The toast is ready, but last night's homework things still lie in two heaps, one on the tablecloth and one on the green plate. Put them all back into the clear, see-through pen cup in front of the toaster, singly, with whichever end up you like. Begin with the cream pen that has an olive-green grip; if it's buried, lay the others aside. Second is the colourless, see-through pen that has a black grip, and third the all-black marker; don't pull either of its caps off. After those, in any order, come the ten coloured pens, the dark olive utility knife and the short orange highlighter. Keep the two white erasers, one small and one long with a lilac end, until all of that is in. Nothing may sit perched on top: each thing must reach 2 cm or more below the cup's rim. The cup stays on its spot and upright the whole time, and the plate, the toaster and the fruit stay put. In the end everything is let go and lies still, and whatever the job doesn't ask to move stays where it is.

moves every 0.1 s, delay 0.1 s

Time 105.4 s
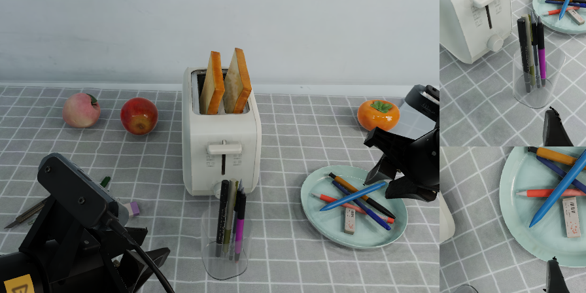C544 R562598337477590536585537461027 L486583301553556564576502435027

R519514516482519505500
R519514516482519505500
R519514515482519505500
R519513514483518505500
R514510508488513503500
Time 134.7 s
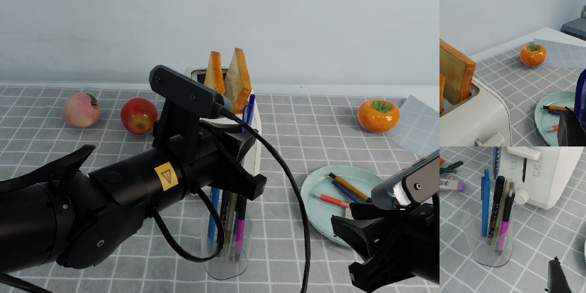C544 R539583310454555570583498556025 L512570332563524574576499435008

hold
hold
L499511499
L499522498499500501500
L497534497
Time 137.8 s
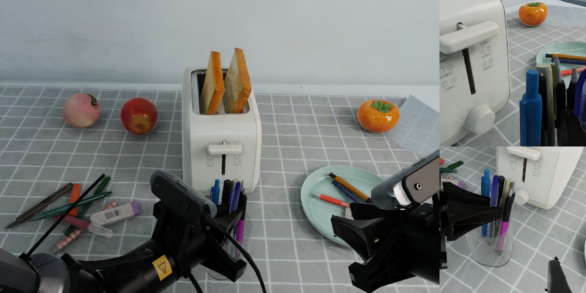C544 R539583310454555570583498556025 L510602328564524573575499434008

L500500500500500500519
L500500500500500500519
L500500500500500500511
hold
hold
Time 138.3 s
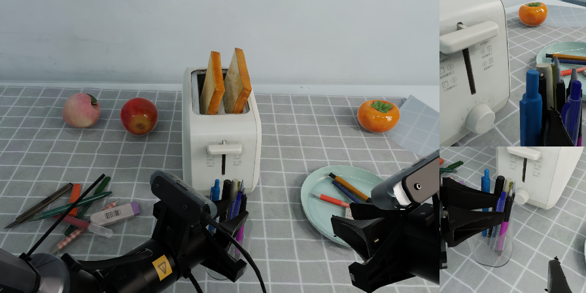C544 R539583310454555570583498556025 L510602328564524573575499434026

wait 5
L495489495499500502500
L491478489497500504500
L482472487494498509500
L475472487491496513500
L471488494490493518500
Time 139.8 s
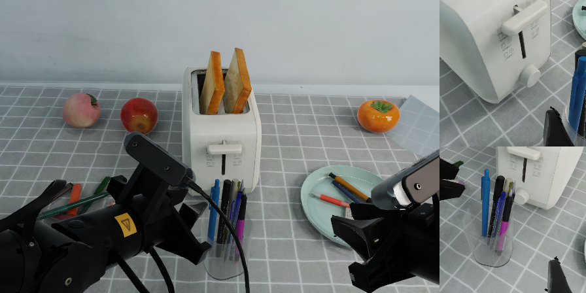C544 R539583310454555570583498556025 L494596327545555570578513439027

L468511512487499521500
L469511512487498521500
L470513511488496521500
L470513511488494522500
L471512511490492523500
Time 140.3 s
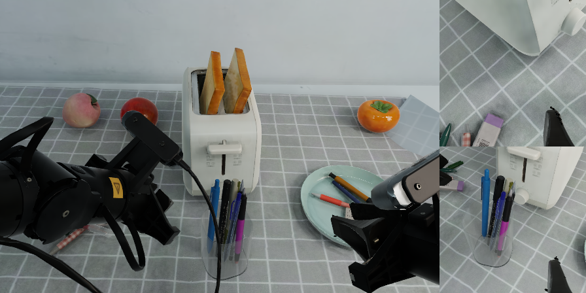C544 R539583310454555570583498556025 L482600331526576559574524437027

L472510511491491523500
L473509510492491524500
L476508508493491524500
L476508508492493523500
L475507509491494523500
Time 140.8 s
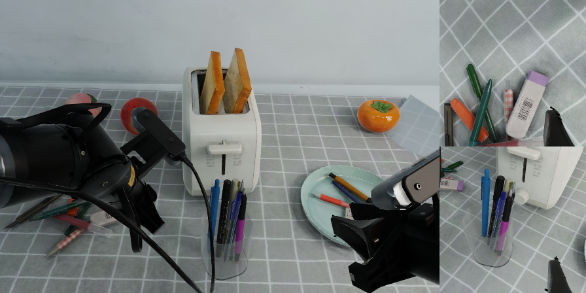C544 R539583310454555570583498556025 L471605335494586550571539441027

L472508509487496521500
L472508509485497520500
L479505506488499514500
L480504505489498511500
L481504504489498510500
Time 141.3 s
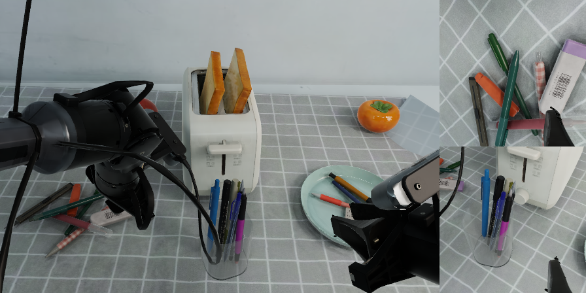C544 R539583310454555570583498556025 L463608339472589536562545436027

L482504504489498510500
L484503502490499508500
L486502501492499507500
L488501501493499506500
L489501502493499506500
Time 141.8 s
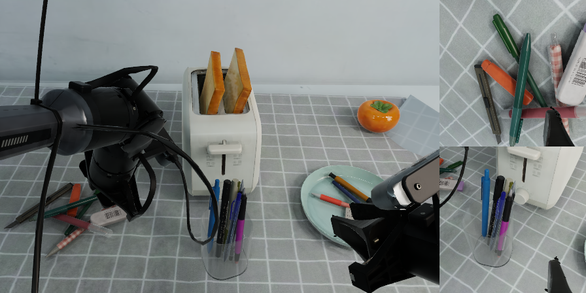C544 R539583310454555570583498556025 L458611340463590525558543431027

L489501502493499506500
L489501502493499505500
L491500500495498504500
L494499499497498503500
L496499499498498502500
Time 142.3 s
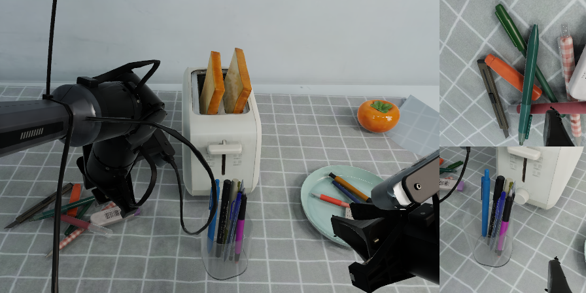C544 R539583310454555570583498556025 L455612341459589518555541427027

L496498499
L497498499
L496498499
L497498499
L498499499
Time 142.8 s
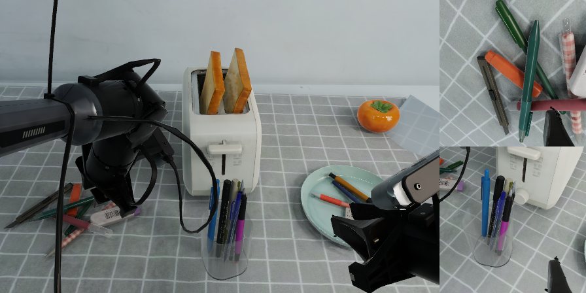C544 R539583310454555570583498556025 L455612341458589517556540427027

hold
hold
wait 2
L499504509498501499500
L497509517496502497500
L494517525493504495500
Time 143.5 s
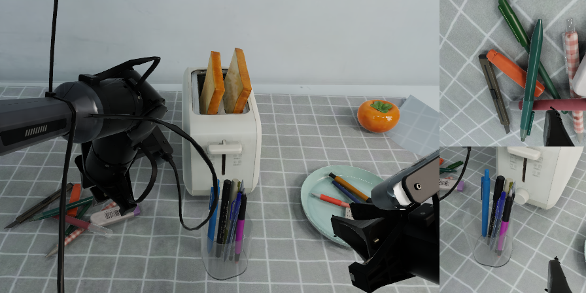C544 R539583310454555570583498556025 L454612343458589516556539427027

L493520526492504494500
L495517520493504495500
L496517512495503497500
L496517506497502498500
L496517504
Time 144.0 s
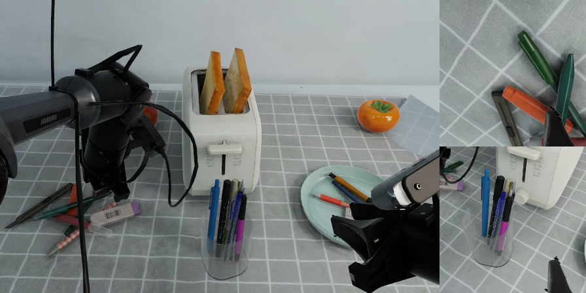C544 R539583310454555570583498556025 L451619351463593509555530422027

L498514504
L498512504
L499511503
L498512502
L498512501499501499500
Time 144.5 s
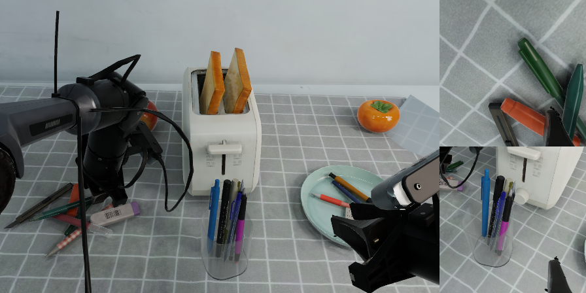C544 R539583310454555570583498556025 L449624352464593508556528422027

L498512501
L498512501
L500508502
L501506501
L501504500
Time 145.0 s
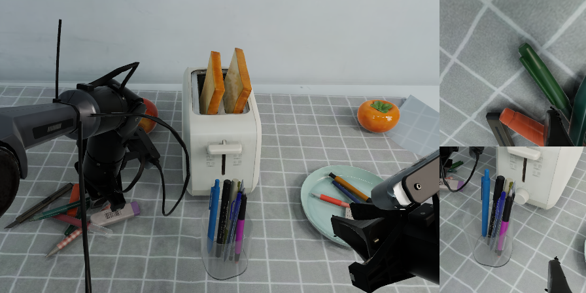C544 R539583310454555570583498556025 L448627352464593507556527422027

L501503500
L501503500
L501503500
L501503500
L501502500
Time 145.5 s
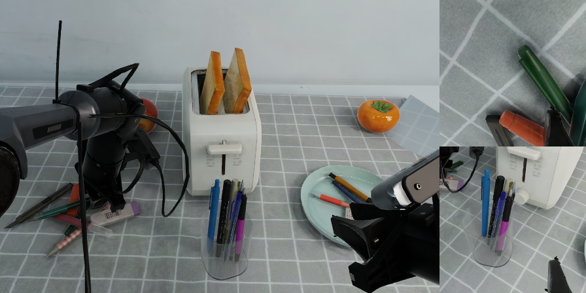C544 R539583310454555570583498556025 L448627352464593507555527421027

hold
hold
hold
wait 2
L501501500500500500495
L501501500500500500495
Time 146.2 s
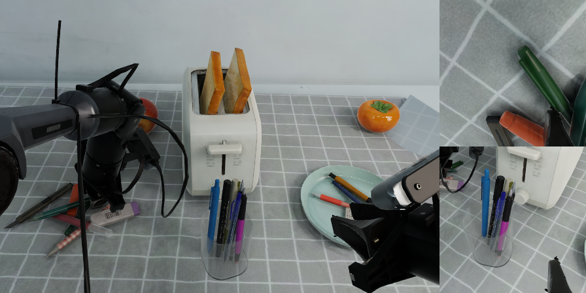C544 R539583310454555570583498556025 L448627352464593507555527421026

L500501500500500500494
L500501499500500500494
L500501499500500501494
L500500499500499501494
L499500498499499501494
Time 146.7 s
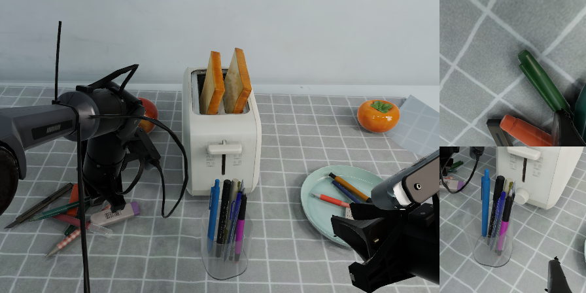C544 R539583310454555570583498556025 L448628353465593508555528421015

L498500498499499501495
L499500499499500501495
L499500499499500500495
L499500499499500500495
L499500499500500500495
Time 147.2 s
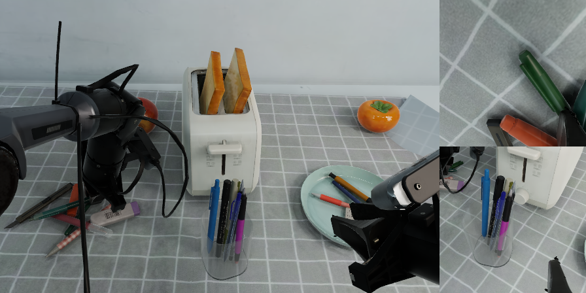C544 R539583310454555570583498556025 L448628353465593508555528421009

L500500499500500500507
L500487499
L500473500
L506457495505500498500
L514443494512500495500
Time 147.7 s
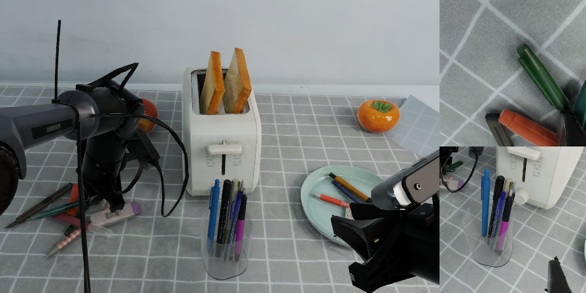C544 R539583310454555570583498556025 L448626352464593507555527421009

L524442489519499491500
L533451485523499489500
L537459484524500486500
L538461485525501485500
L537459486525501484500
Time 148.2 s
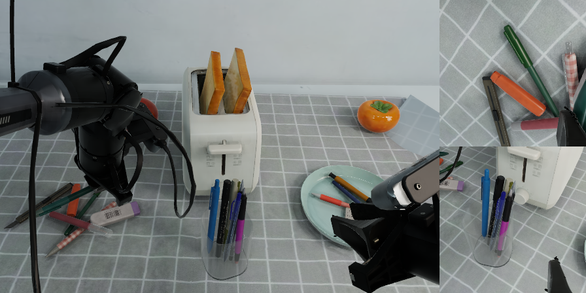C544 R539583310454555570583498556025 L457609344474593526560537429009

L537458486525501482500
L537459487523502481500
L537460488522503480500
L537460489521504479500
L537460489520504478500
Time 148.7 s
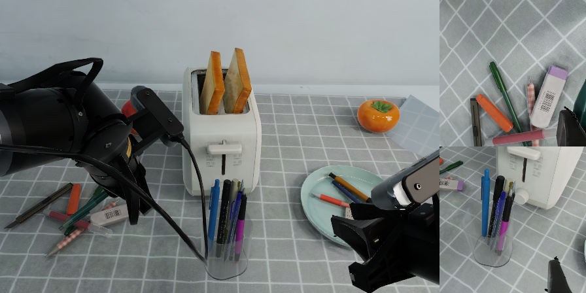C544 R539583310454555570583498556025 L471597337494586551567541439009

L535462490517506477500
L534464491515508476500
L533465492513509475500
L535464491512510475500
L535463492513509475500
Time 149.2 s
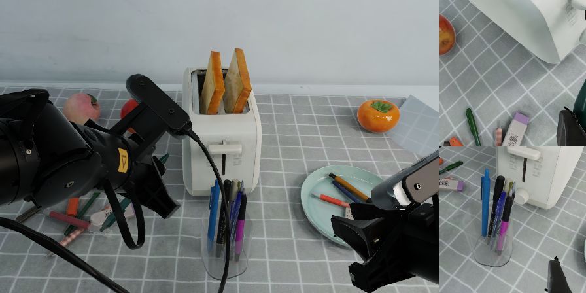C544 R539583310454555570583498556025 L483587332521573564573532440009

L535462493513508475500
L537461494514507474500
L538459495515506474500
L538458496516504474500
L537458497515502473500
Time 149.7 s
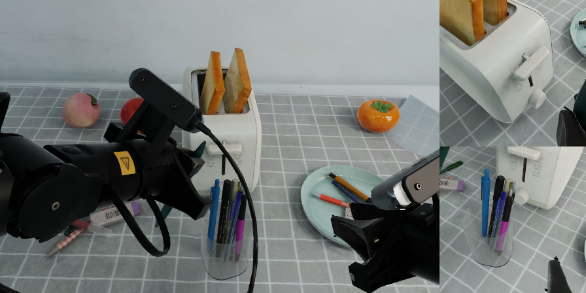C544 R539583310454555570583498556025 L497579329547554570575517436009

L537458497514502473500
L536460497512503473500
L532465497510504476500
L528468496508506477500
L518476496507505485500
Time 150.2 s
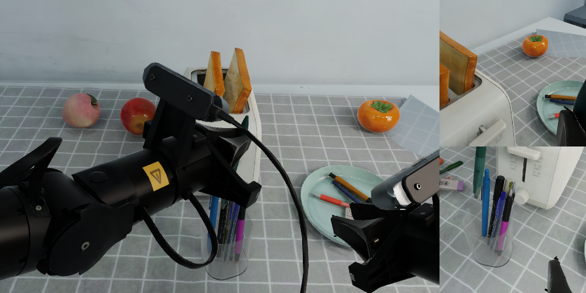C544 R539583310454555570583498556025 L511568329562526574576502435009

L510481496505503491500
L505486497504502495500
L503487498503501496500
L502487498503501496500
L502487498503501497500
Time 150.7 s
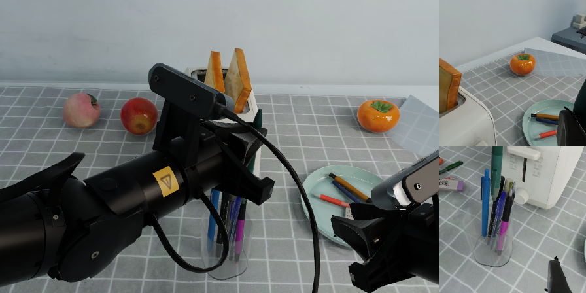C544 R539583310454555570583498556025 L514566328566520572574497433009

L502489498503501497500
L501491499503501498500
L501492499
L500495499
L499497500
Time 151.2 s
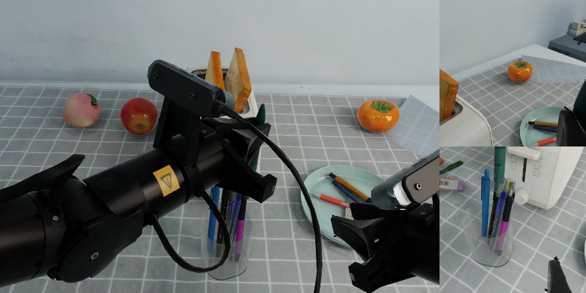C544 R539583310454555570583498556025 L515564328567516572573497432009

L500498500
hold
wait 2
L500510500
L500520499
L500533498
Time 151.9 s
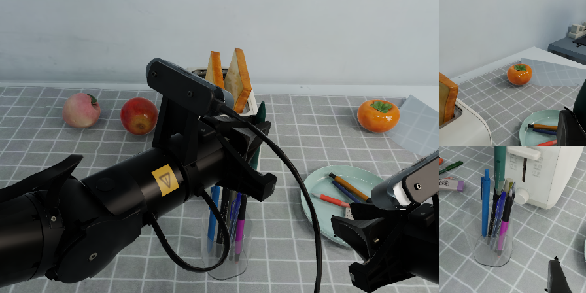C544 R539583310454555570583498556025 L515563328568515572573497432009

L499544498
L498547498
L498547498
L498546497
L498545497
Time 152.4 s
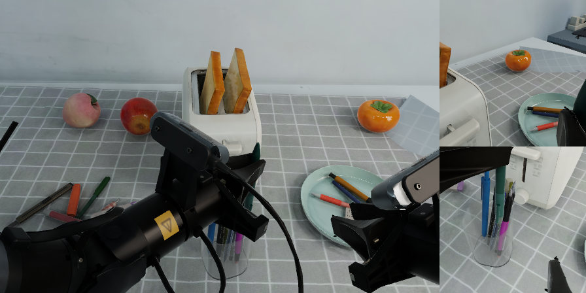C544 R539583310454555570583498556025 L515578326568515572573497431009

L498532498
L497528499
L497526499
L497528499
L497525499
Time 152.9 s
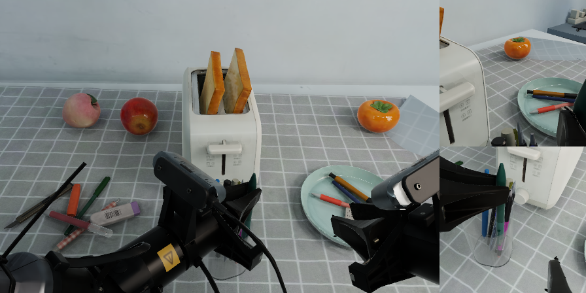C544 R539583310454555570583498556025 L515589325568514572573497431009

L497522499
L497520499
L497518499
L497518499
L497517499
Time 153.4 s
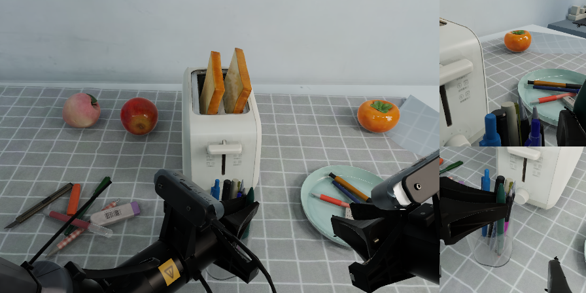C544 R539583310454555570583498556025 L515595325568514572573496431009

L497518499
L497516499
L497513499
L497510499
L497509499
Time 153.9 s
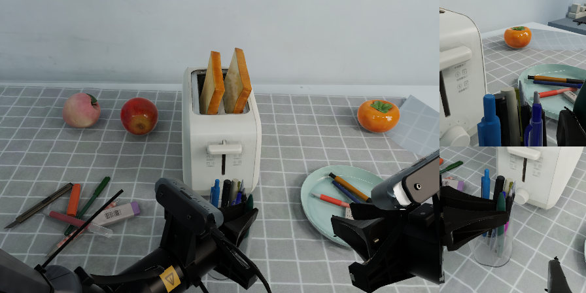C544 R539583310454555570583498556025 L515598325569513572573496431009

L497509499
L497507500
L498504500
L499502500
hold
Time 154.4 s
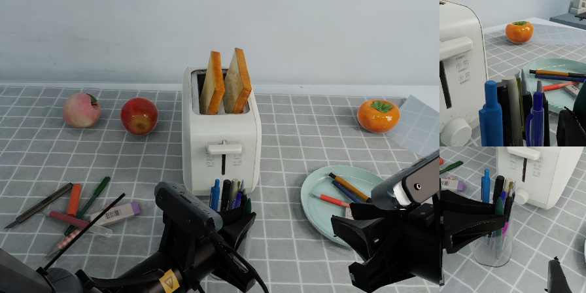C544 R539583310454555570583498556025 L514600324568515572573497432009

hold
hold
hold
hold
hold
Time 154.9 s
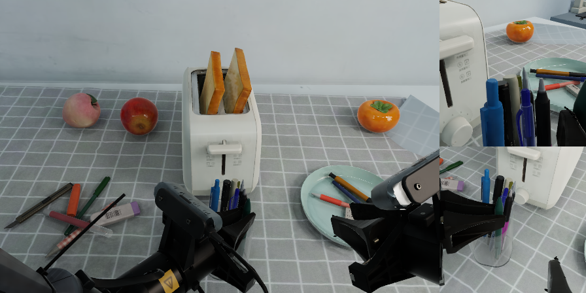C544 R539583310454555570583498556025 L514600325568515572573497432009

L500500500500501500515
L500500500500501500515
L500500500500501500509
hold
hold
